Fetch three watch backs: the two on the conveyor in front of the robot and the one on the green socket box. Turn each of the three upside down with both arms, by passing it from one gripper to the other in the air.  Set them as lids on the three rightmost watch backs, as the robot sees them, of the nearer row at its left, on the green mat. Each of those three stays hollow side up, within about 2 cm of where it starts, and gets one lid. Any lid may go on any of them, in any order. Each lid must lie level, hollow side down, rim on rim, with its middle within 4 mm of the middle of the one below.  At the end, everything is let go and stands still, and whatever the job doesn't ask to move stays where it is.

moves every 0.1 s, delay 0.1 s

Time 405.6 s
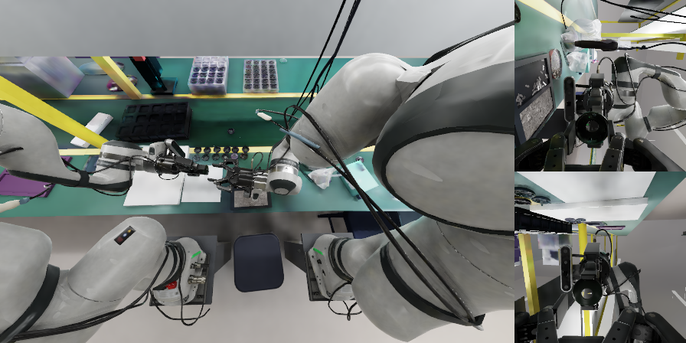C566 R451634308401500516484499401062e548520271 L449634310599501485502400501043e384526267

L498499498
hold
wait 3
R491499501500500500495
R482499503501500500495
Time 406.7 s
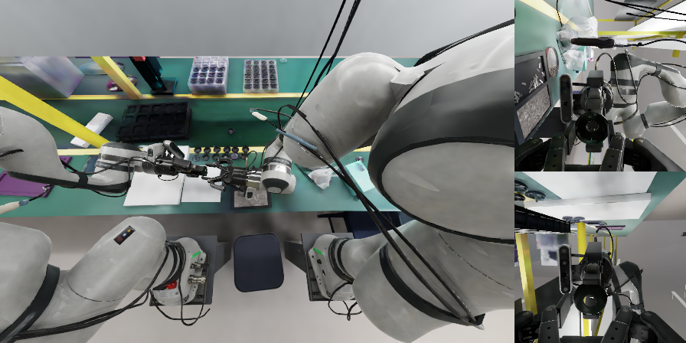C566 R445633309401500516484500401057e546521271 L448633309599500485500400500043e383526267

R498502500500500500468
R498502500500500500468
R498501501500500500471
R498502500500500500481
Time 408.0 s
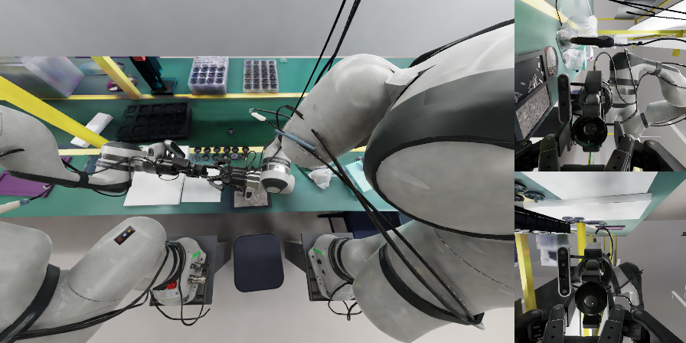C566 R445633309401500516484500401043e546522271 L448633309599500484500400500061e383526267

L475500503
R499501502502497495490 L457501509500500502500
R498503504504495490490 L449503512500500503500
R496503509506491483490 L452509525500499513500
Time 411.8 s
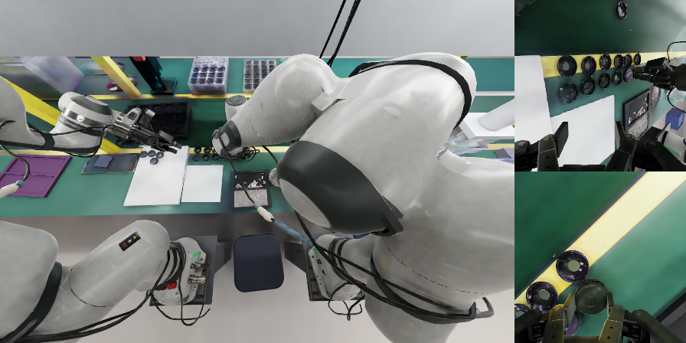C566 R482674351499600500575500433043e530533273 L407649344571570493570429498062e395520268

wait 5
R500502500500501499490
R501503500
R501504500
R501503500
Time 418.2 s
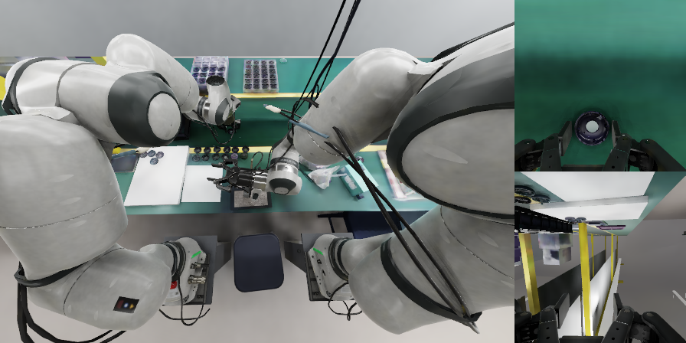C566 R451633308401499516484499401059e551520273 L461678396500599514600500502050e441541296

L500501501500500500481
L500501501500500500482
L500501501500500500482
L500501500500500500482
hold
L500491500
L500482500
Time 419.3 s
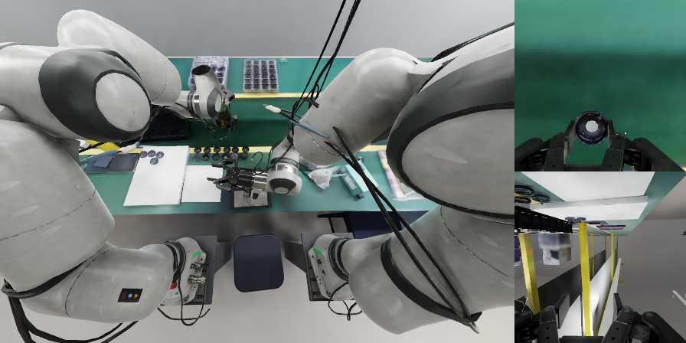C566 R451633308401499516484499401059e551520273 L460667391515598510599485500043e431534292

L497486462495504474490
L495482462495504475490
L495479458496504475490
L495479457497503475490
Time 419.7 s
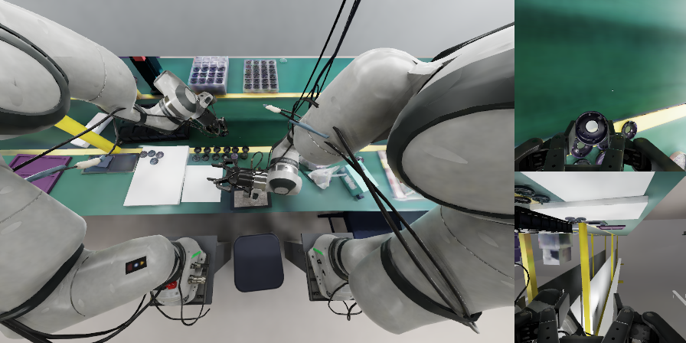C566 R451633308401499516484499401059e551520273 L457660376550587501587450498043e412527285

L494480453497502475490
L494478451497502475490
L493477448499501475490
L493477446499501475490
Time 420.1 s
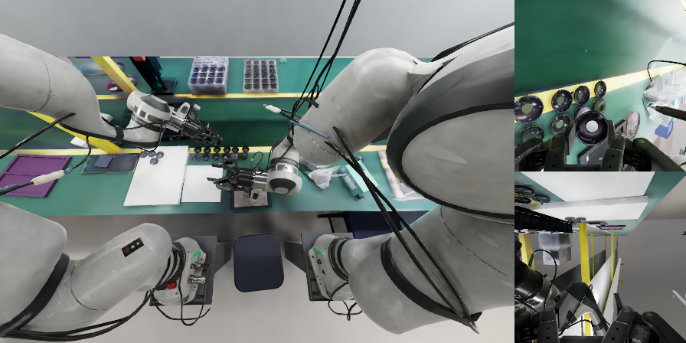C566 R451633308401499516484499401059e551520273 L454652357578562496562422499043e399524277

L494477441499500476490
L494476440499500476490
L493476438500498477490
L493477438500498477490
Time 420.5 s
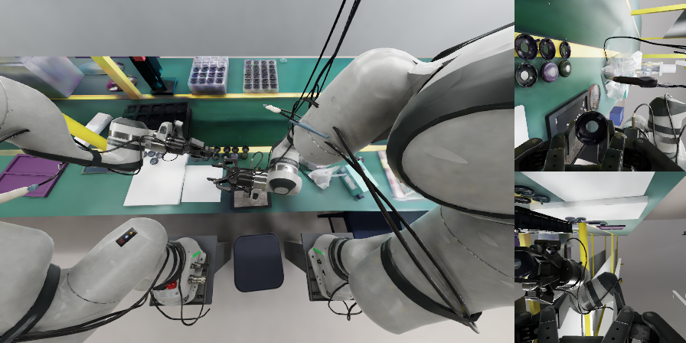C566 R451633308401499516484499401059e551520273 L451642333595530496530405501043e390523268

L494481447501498481490
L496484456501500485490
L498490471500501490490
L499492480500500493490
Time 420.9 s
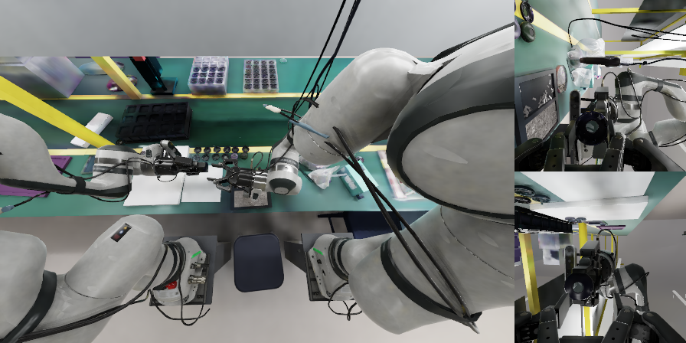C566 R451633308401499516484499401059e551520273 L448635313600504499504400500043e383524262

L499497490
L500498495
L501499498
L501499498
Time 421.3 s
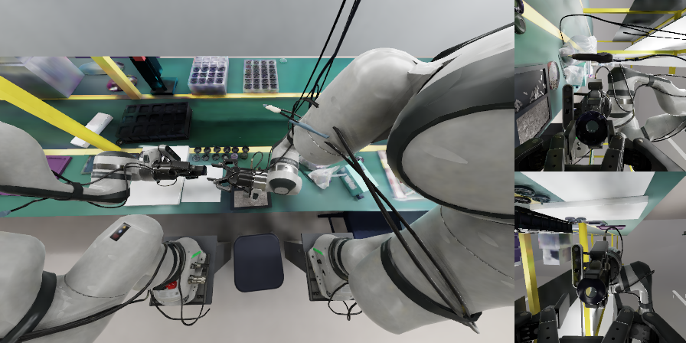C566 R451633308401499516484499401059e551520273 L448633309600499499499400500043e382524262

L501500497
L501500497
L501499498
hold
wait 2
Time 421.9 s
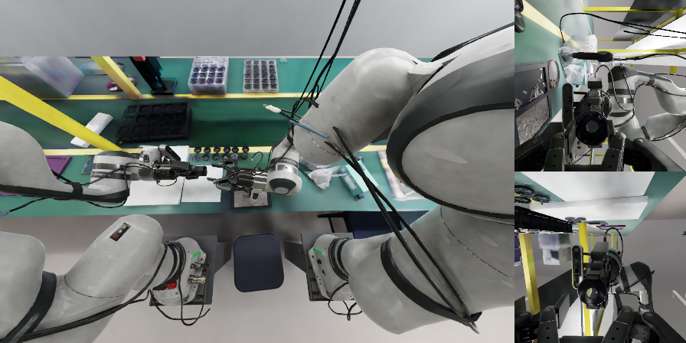C566 R451633308401499516484499401059e551520273 L448633309600500499500400500043e382524261

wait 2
R491500501501499499500
R483501503
R482501503
R488502502
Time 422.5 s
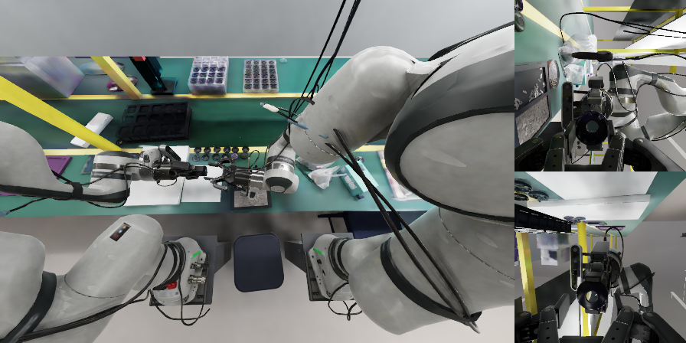C566 R447632309401500515485500401059e550521273 L448633309600499499499400500043e382524261

R496501501
hold
R500501499500500500465
R500501499500500500465
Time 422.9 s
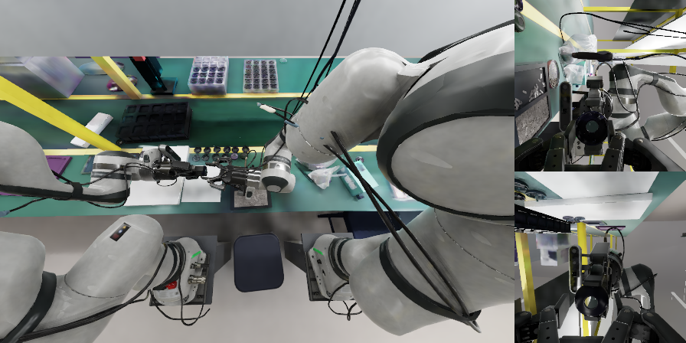C566 R445633309401500515485500401058e549521274 L448633309600499499499400500043e382524261

R500501500500500500468
R499501500500500500478
R499500500500500500482
R499500500500500500482
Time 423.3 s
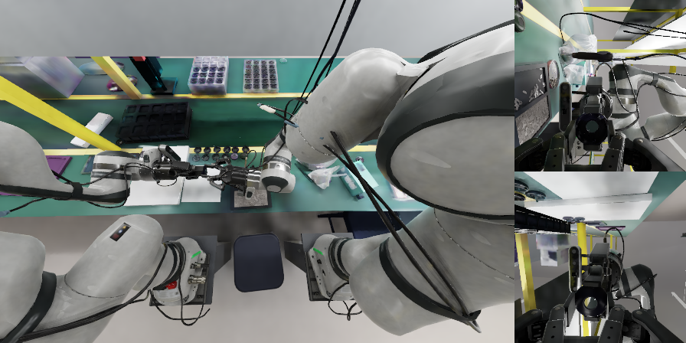C566 R445633309401500515485500401043e549521274 L448633309600499499499400500043e382524261

R499500500500500500482
hold
L500500500500501500519
L500500500500501500519
L500500500500500500519
L498501500499500501511
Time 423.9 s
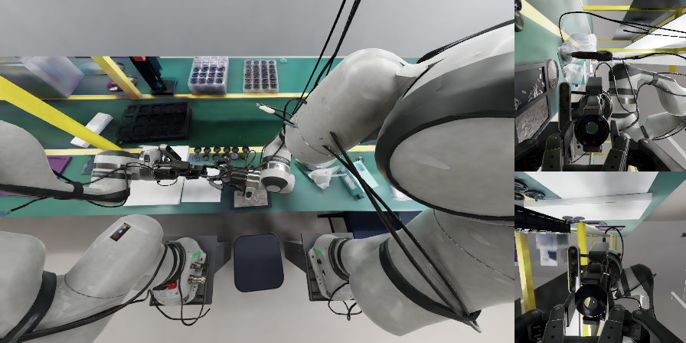C566 R445633309401500515485500401043e549522274 L448633309600499498499400500055e382524262

L487501502
L477500503
R500502502502498495490 L462499505
R499504504503495490490 L455500506
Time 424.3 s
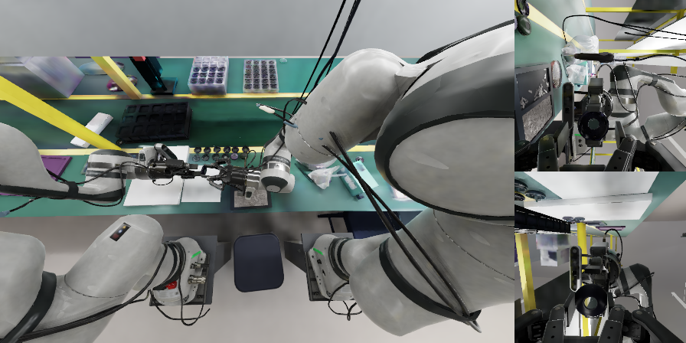C566 R445633309401501515485501401043e549521273 L442633310600501498501400501062e381525261

R496503509505491483490 L451500507
R494504510507489479490 L452499508
R495507512507489477490 L460499506
R496509511507489478490 L467500505
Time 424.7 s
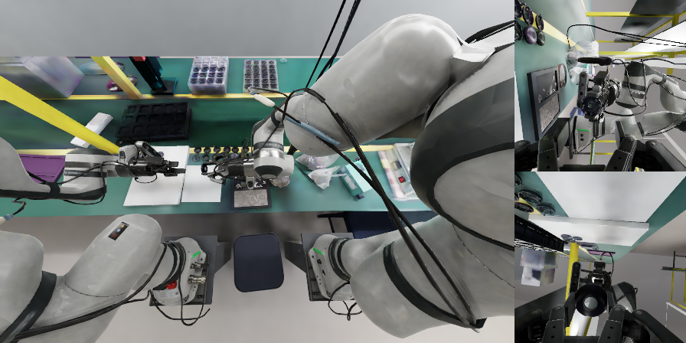C566 R443636313403526504499512401043e551517268 L422633313600500499500400501062e374529260

R498511513507489478490 L478501503
R498511513507489478490 L485500502
R499512514507489478490 L494500501
R499514515506489478490 L498500500
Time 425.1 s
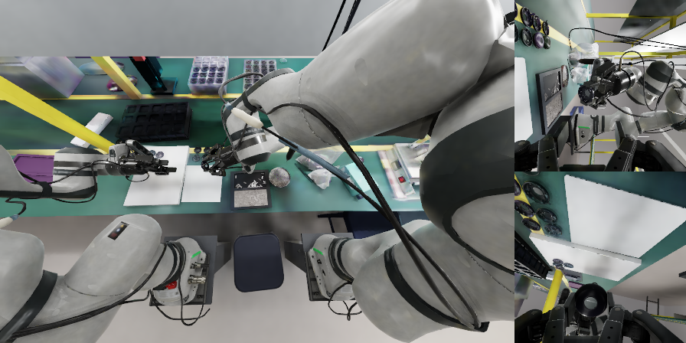C566 R443640318417555494520520404043e548517265 L414633315600500498500400501062e371532260

R502516518506490478490
R502517519507489478490
R503518519508489478490
R505519520507490478490
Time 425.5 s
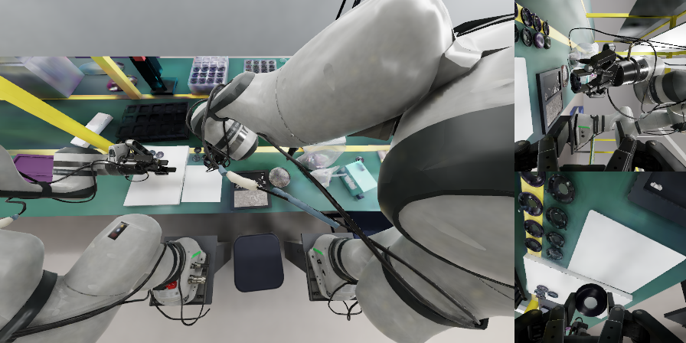C566 R443647325440579490542520412043e543520266 L414633315600500498500400501062e371532260

R507520523507490477490
R508521524507489477490
R509523527507489478490
R510525527507489478490
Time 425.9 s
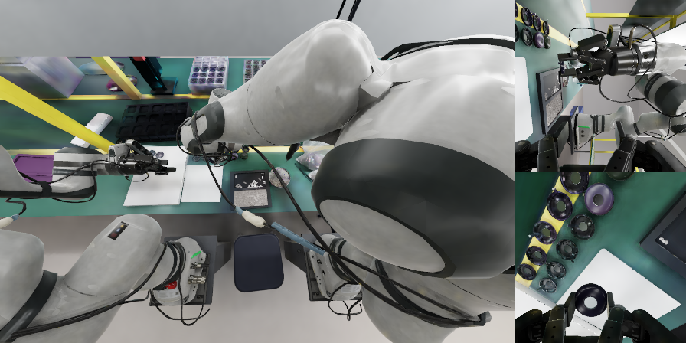C566 R447656334470595492561513422043e534527268 L414633315600500498500400501062e371533260

R510523525507491481490
R508519522506493484490
R506512515504495490490
R505507512502497493490
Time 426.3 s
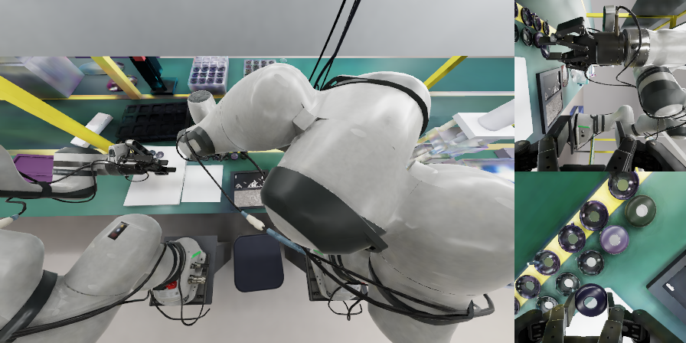C566 R451666343495600499573502431043e524537269 L413633315600500498500400501062e371533260

R502502505501498497490
hold
hold
hold
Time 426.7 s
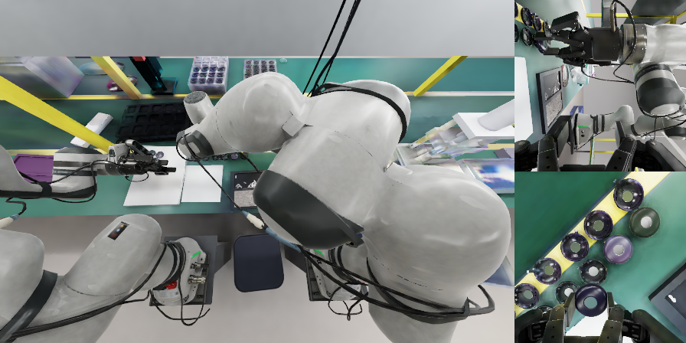C566 R451667345500600500574500433043e522539270 L413633315600500498500400501062e371533260

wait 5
R504504504
R509509509
R510515512
R508518512
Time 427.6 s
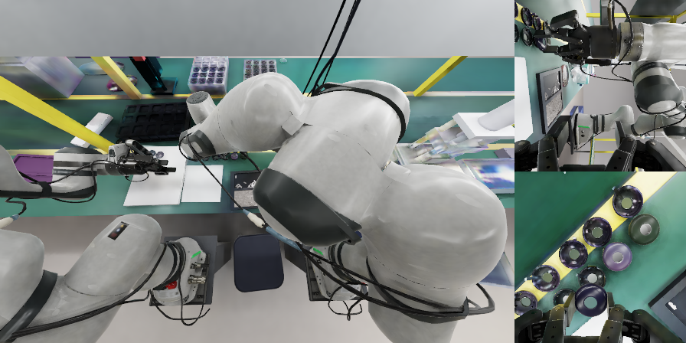C566 R454669347500600500574500433043e522540271 L413633315600500498500400501062e371533260

R501514506
R498510502
R497504500
R499502500
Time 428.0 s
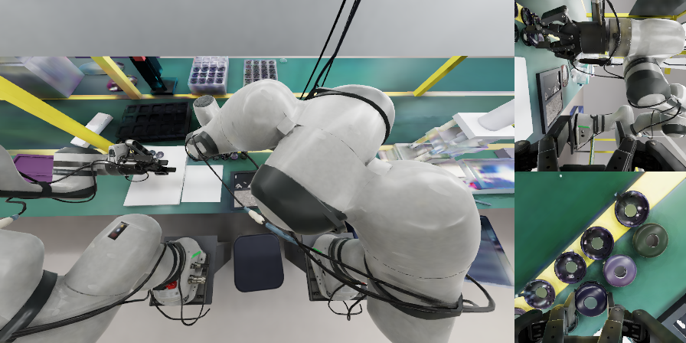C566 R456674350500600500574500433043e521543273 L413633315600500498500400501062e371533260

hold
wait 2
R498502500
R498504500499501501490
R498505501
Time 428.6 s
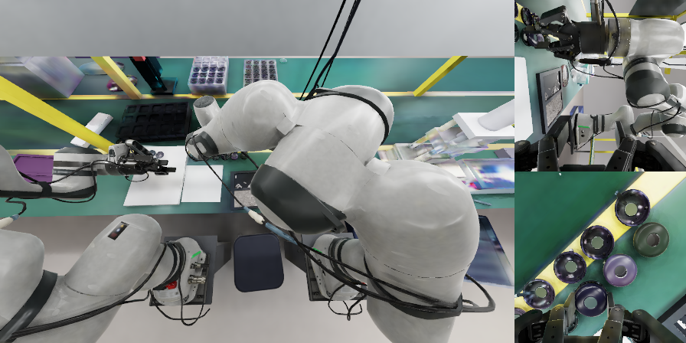C566 R455675349500600500574500433043e521543274 L413633315600500498500400501062e371533260

R499505501
R499504501
R499504500
R499504501
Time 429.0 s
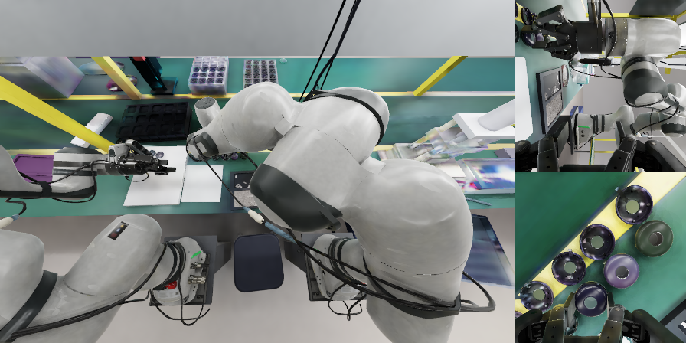C566 R455676349499600500574500433043e521544274 L413633315600500498500400501062e371533260

R499506501
R500500500
hold
R500499500
R500500499
R500500499500500500514
R501499499500500500511
R501499500500500500511
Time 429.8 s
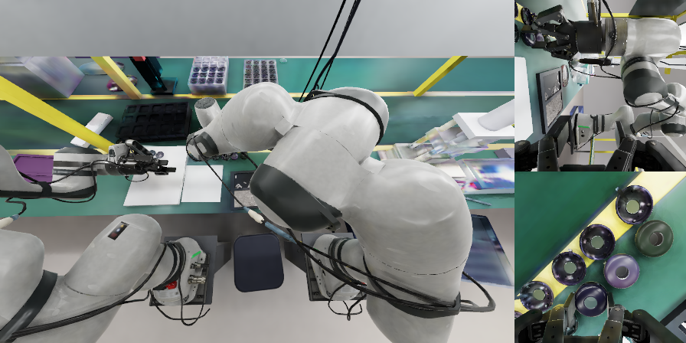C566 R455676349499600500574500433046e521544274 L413633315600500498500400501062e371533260

hold
R500493500
R500487500
R498476496
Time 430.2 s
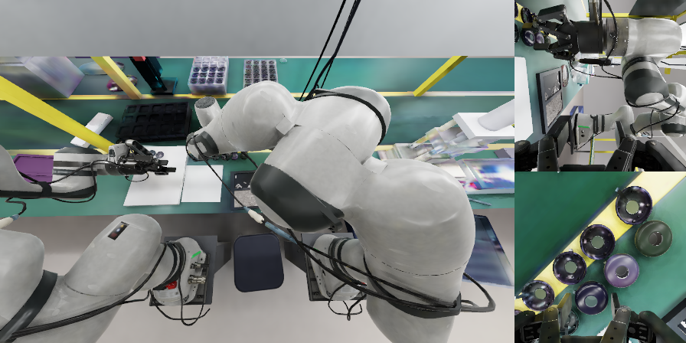C566 R455675350499600500574501433054e522543274 L413633315600500498500400501062e371533260

R496469493
R490472486500500499506
R486479481500500499506
R488490485500500499507
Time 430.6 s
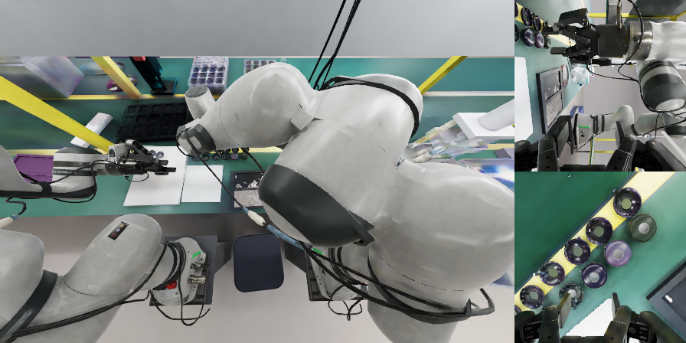C566 R451663346499600499574501433057e524538270 L413633315600500498500400501062e371533260

R493493491
R499496498
R500498500
hold
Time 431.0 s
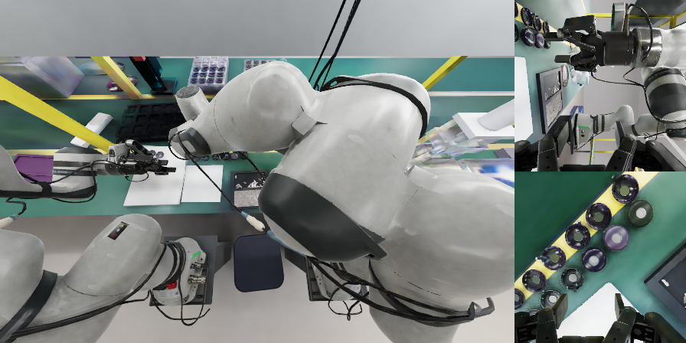C566 R449661342499600499574500433062e523536268 L413633315600500498500400501062e371533260

hold
hold
hold
hold
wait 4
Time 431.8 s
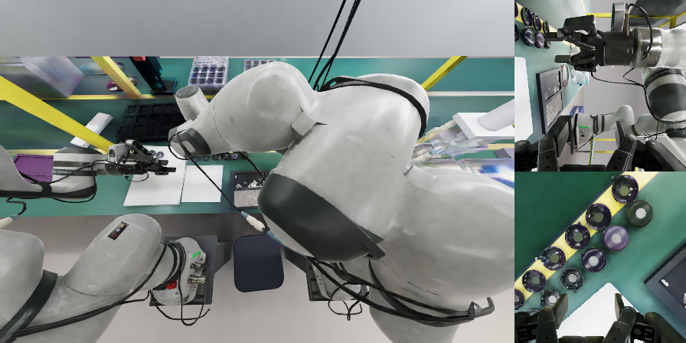C566 R449661342499600499574500433062e523536268 L413633315600500498500400501062e371533260

hold
hold
hold
hold
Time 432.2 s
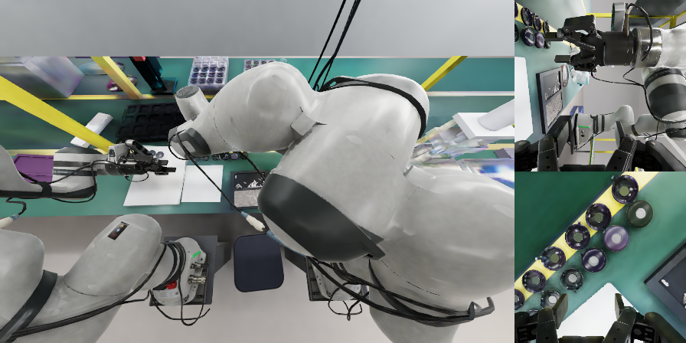C566 R449661342499600499574500433062e523536268 L413633315600500498500400501062e371533260

done
